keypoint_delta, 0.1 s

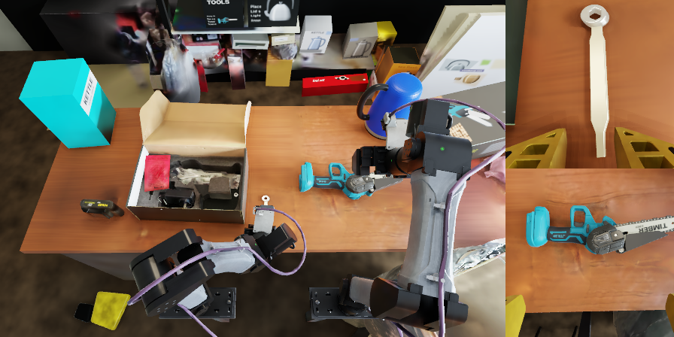R 292 618 358, 0 89 45, 100 2 -2, 93. L 9 904 298, 3 74 67, 100 3 -8, 28. Camera 923, -2 87 49, 100 2 0

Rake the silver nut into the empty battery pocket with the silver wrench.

R500500500 L504509498497500501506501501
